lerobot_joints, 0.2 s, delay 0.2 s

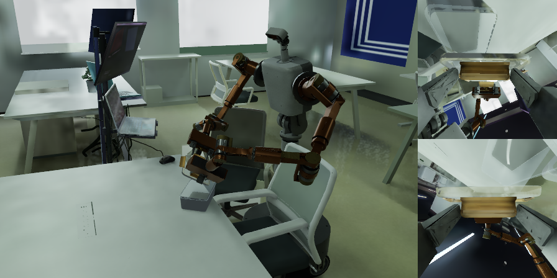R joints 142 -95 -115 -77 45 39 129, 500 132 190, 46 84 -30, -84 31 -45, 64. L joints 34 50 -56 -72 -109 68 -78, 571 334 187, 4 -81 -59, 84 -29 45, 64. Camera 1032 1743 896, -32 -88 -34, -94 34 0
{"right_j1.pos": 141.7, "right_j2.pos": -94.8, "right_j3.pos": -114.7, "right_j4.pos": -77.3, "right_j5.pos": 44.7, "right_j6.pos": 38.7, "right_j7.pos": 128.5, "right_grip.pos": 76, "left_j1.pos": 34.1, "left_j2.pos": 49.8, "left_j3.pos": -56.2, "left_j4.pos": -72.1, "left_j5.pos": -108.7, "left_j6.pos": 68.4, "left_j7.pos": -77.6, "left_grip.pos": 76}

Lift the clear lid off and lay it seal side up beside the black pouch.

{"right_j1.pos": 145.4, "right_j2.pos": -87.0, "right_j3.pos": -125.0, "right_j4.pos": -73.7, "right_j5.pos": 66.3, "right_j6.pos": 27.2, "right_j7.pos": 113.2, "right_grip.pos": 69, "left_j1.pos": 40.3, "left_j2.pos": 50.0, "left_j3.pos": -60.9, "left_j4.pos": -75.4, "left_j5.pos": -111.1, "left_j6.pos": 63.2, "left_j7.pos": -72.5, "left_grip.pos": 69}
